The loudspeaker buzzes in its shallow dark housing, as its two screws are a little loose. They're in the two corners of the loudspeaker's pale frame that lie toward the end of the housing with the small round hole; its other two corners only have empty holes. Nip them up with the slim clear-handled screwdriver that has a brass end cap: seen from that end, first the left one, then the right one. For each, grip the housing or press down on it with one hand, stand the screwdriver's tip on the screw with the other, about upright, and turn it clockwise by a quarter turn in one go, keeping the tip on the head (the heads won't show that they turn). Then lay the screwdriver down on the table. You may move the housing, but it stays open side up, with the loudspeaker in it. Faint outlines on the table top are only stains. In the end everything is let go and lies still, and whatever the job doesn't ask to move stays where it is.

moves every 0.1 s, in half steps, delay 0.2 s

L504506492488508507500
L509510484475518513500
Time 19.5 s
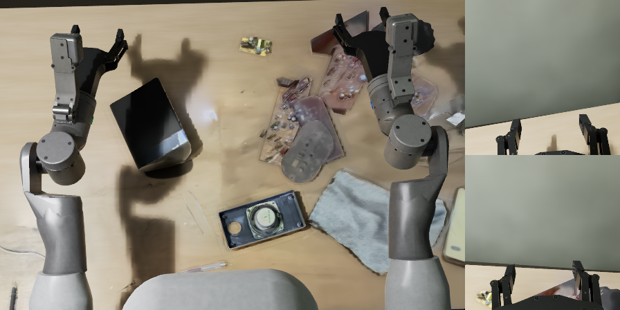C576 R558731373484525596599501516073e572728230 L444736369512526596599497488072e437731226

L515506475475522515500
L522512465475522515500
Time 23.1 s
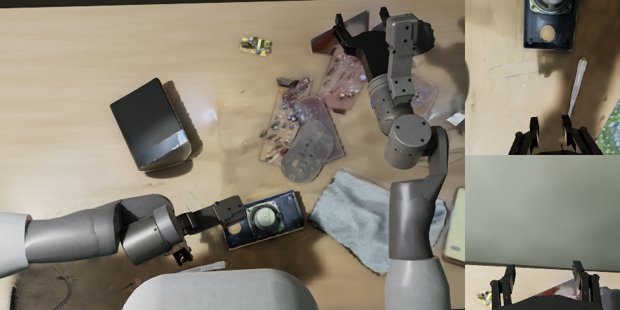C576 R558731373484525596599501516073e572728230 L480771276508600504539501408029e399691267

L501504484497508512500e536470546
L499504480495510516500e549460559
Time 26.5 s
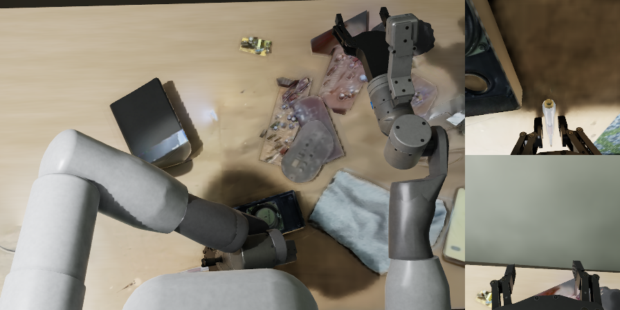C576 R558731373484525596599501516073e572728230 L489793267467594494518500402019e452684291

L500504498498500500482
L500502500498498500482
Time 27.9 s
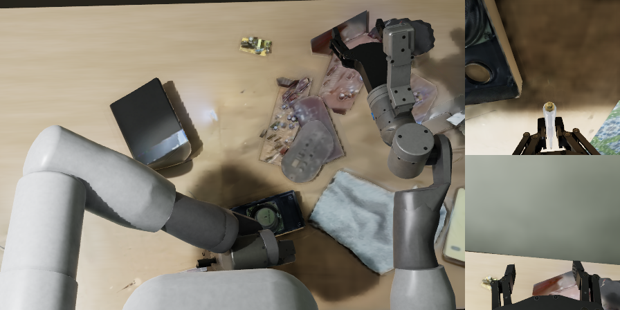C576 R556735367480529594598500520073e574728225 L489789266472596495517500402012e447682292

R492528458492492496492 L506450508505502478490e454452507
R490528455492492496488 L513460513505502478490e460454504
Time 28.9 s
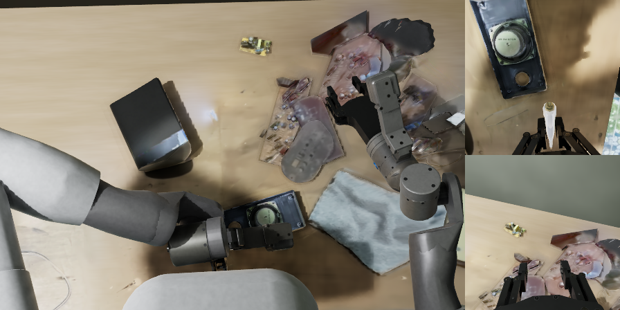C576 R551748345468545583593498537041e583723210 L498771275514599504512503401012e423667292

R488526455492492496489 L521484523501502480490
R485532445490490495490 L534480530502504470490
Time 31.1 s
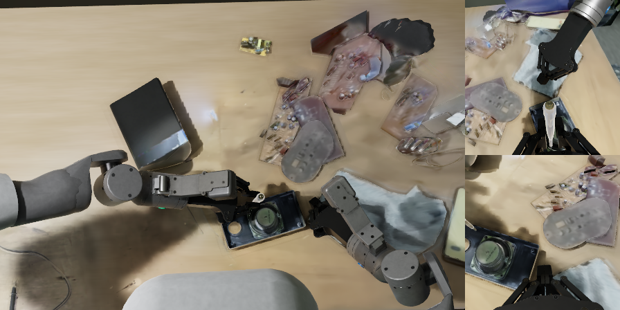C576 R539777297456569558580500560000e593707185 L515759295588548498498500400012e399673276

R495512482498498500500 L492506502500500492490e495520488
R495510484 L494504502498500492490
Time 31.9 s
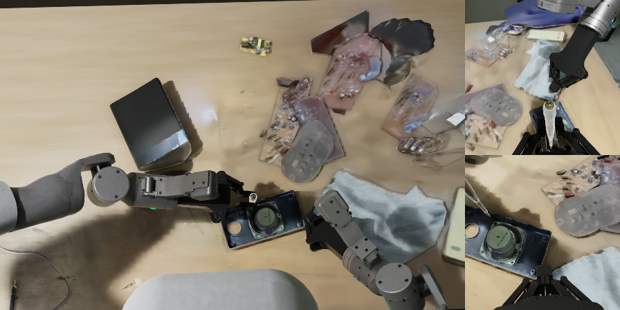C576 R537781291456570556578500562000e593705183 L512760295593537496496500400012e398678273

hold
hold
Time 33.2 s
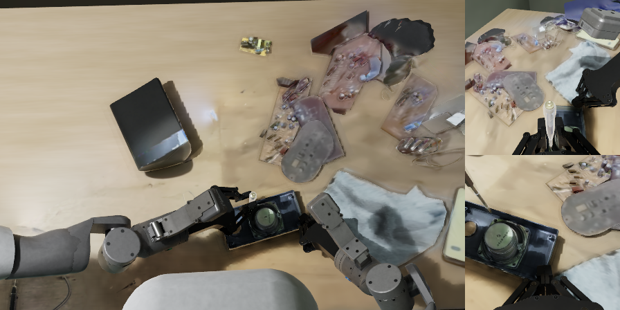C576 R535787291456570556578500562000e591707185 L513761296583538541545499411012e394686265

R502508498 L505506490498470500490
R502508496 L503512490498470500490
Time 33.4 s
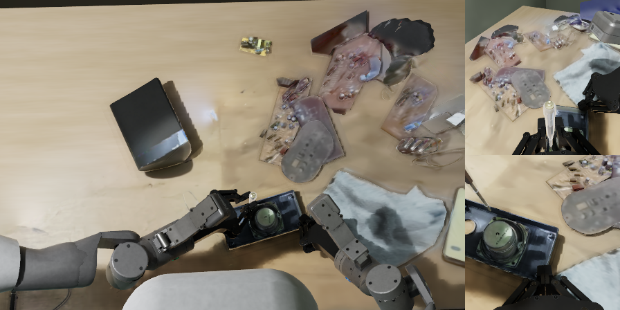C576 R535788291456570556578500562000e591708185 L512761296577538551556499417012e395690263

R504510494496500498500 L502514492500470498490
R504510494 L502516494500476498490
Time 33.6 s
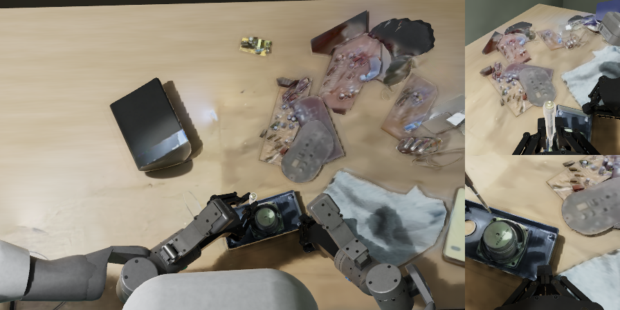C576 R535788291456570556578500562000e591708185 L512762296572538558563500422012e397694263

R504510494 L498518496500482500490
R504510494 L496516500500484500490
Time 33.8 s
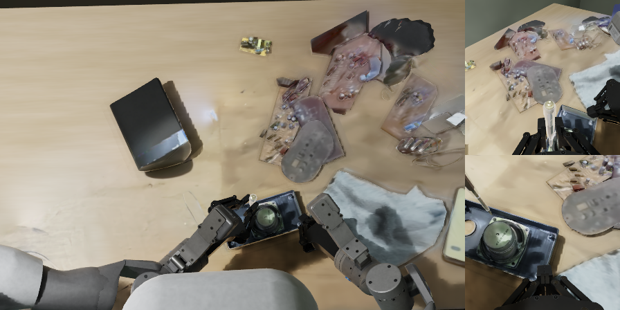C576 R535788291456570556578500562000e591708185 L512763296566538565570499429012e399698262

R504510494 L496514500500484500490
R504510494 L498508500500490500490
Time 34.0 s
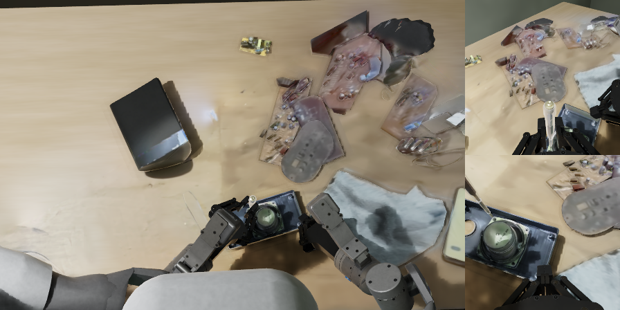C576 R535788291456570556578500562000e591708185 L512765296562538569575500434012e402701261

R504510494 L502504500
R504510494
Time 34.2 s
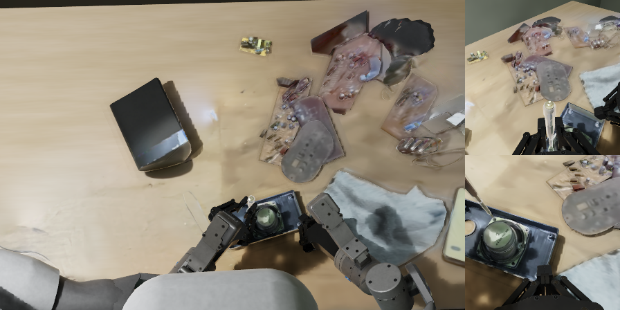C576 R535788291456570556578500562000e591708185 L512766296558538572578500437012e403704260

R504510494
R504510494
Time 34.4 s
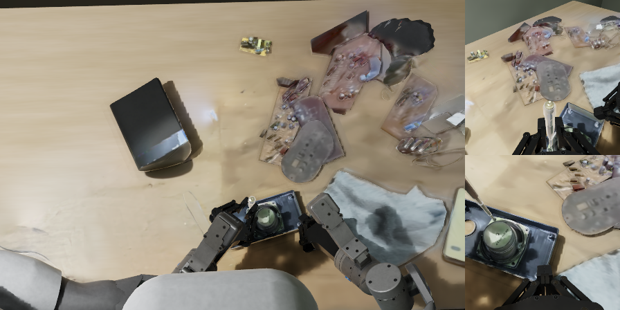C576 R535788291456570556578500562000e591708185 L512766296558538573578500438012e404704260

R504510494
R504510494
R504510494
R504510494
R504510494
R504510494
R504510494
R504510494
R504510494
R504508494 L500504500
R502506496 L500508500
R502506496 L500508500
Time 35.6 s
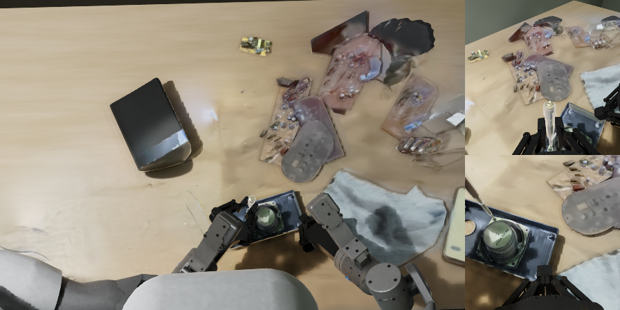C576 R535788291456570556578500562000e591708185 L512767296557538573579500438012e404704260

R502506496 L500506498
R502506496 L500504498
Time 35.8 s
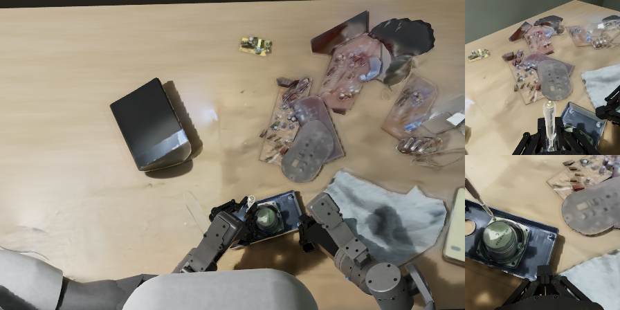C576 R535788291456571555578500562000e591708185 L512767296557538573579500438012e404705260

R502506496 L500504498500502502490
R502506496 L502502498
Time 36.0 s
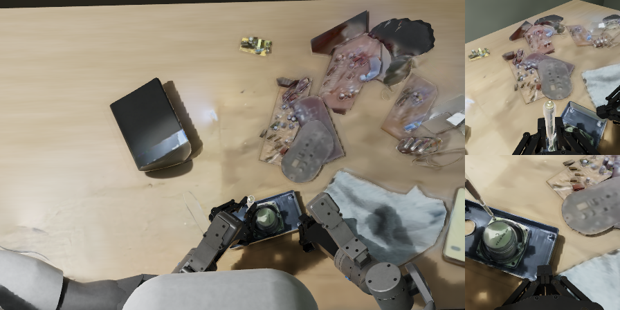C576 R535788291456571555578500562000e591708185 L511768296557538573579500439012e404705260

R502506496
R502506496
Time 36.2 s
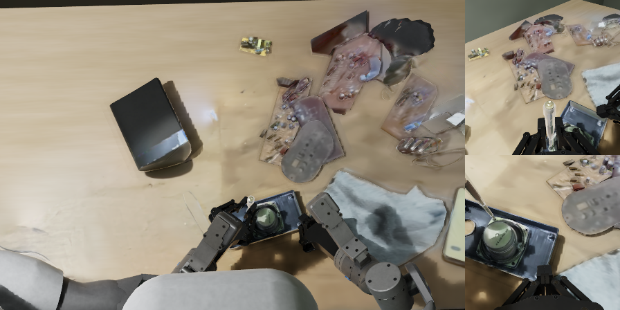C576 R535788291456571555578500562000e591708185 L511768296557538573579500438012e404705260

R502506496
R502506496
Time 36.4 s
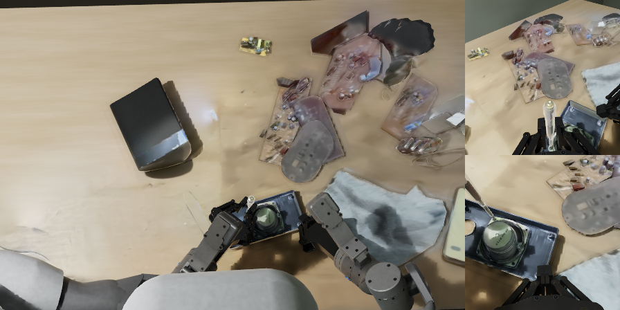C576 R535788291456571555578500562000e591708185 L512768296557538572578500438012e404705260

R502506496
R502506496
R502506496
R502506496
R502506496
R502506496
R502506496
R502506496
R502506496 L498502500
R502506496 L496504498
R502506496 L494504502500506502490
R502506496 L492504506500512502490
R502506496 L490504507500522502490
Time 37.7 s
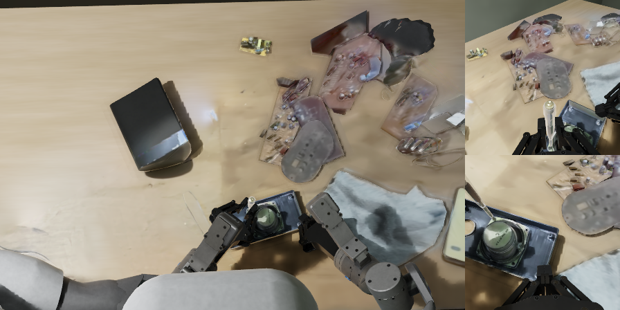C576 R535788291456571555578500562000e591708185 L512768296558538572578500437012e404704260

R502506496 L490504507500530502490
R502506496 L489504509502532502490
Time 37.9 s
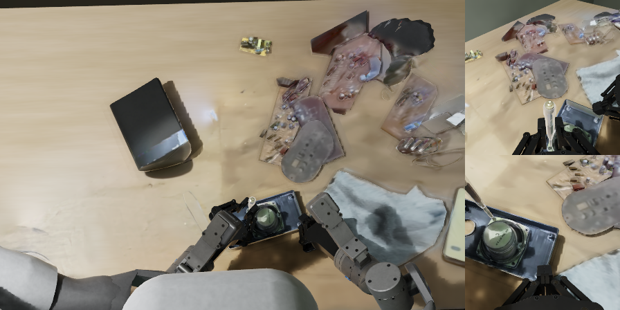C576 R535788291456571555578500562000e591708186 L512768295565538566571500430012e401701261

R502506496 L489504509502530502490
R502506496 L491504510502530502490
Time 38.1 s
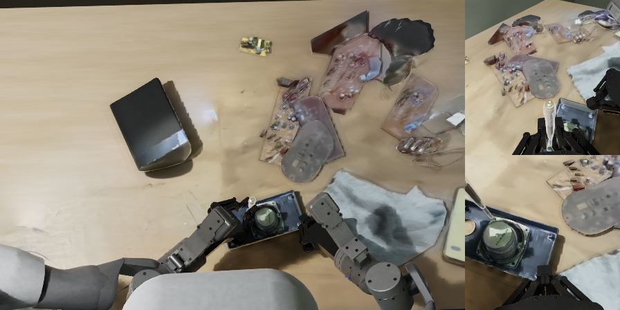C576 R535788291456571555578500562000e591708186 L512768295571538559564500423012e399697262

R502506496 L491504510502532502490
R502506496 L491504510502532502490
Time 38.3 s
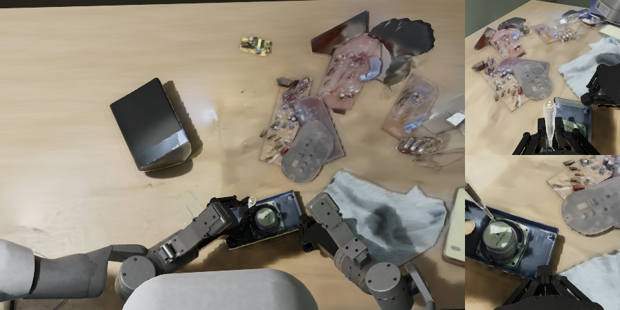C576 R535788291456571555578500562000e591708186 L512768295579538548552500414012e397692264

R502506496 L493504512502530502490e492480504
R502506496 L493504510502530502490e496486506
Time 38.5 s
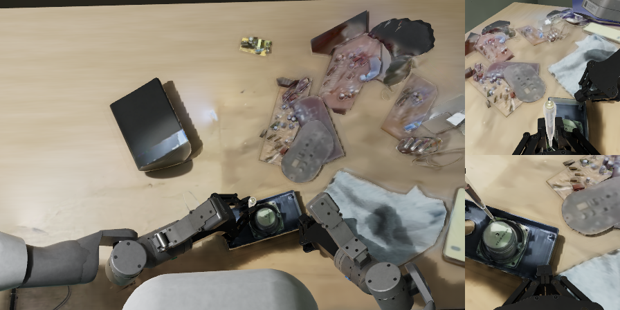C576 R535788291456571555578500562000e591708186 L512768295584538540543500410012e396690265

R502506496 L493504512502530502490
R502506496 L495506510502532502490
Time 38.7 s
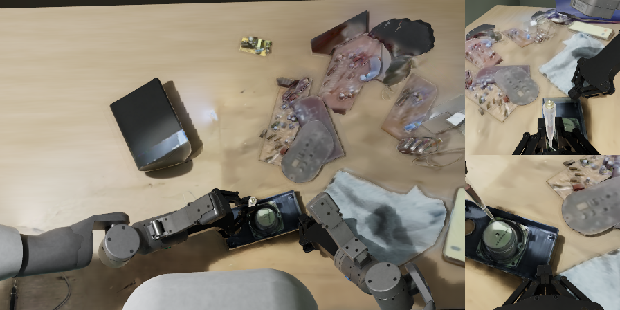C576 R535788291456571555578500562000e591708186 L512768295589538527529500404012e395688266

R502506496 L497506510502532502490
R502506496 L497506510500532502490
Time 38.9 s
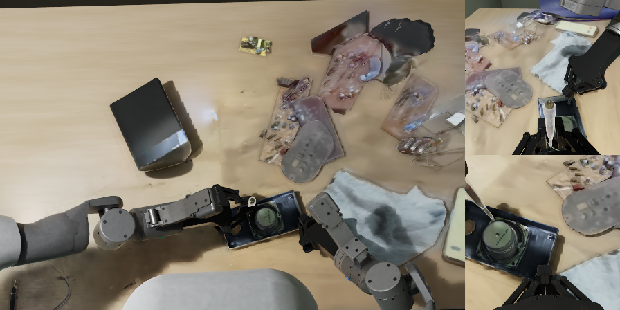C576 R535788291456571555578500562000e591708186 L512768295591538516517500401012e396686268

R502506496 L496506508502532502490
R502506496 L496506508502532502490
